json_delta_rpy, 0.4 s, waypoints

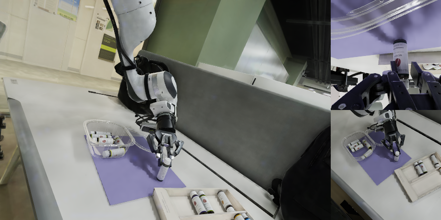R 551 -56 55, -43 -67 -61, 84 -54 1, 27. Camera 127 -320 345, 76 61 -24, 65 -68 34

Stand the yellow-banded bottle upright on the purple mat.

{"arm": {"position": {"x": 4.9, "y": 34.9, "z": 33.7}, "rotation": {"roll": 1.5, "pitch": 6.2, "yaw": 17.7}}}
